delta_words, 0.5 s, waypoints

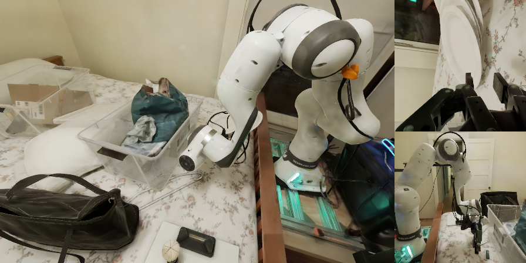R 145 571 646, 44 35 83, 4 91 -41, 32. Camera 692, 5 64 77, 100 -7 0

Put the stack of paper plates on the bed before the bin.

R right 30 down 32 away 74 tipnear 2 ccw 2 tipright 9 open 1
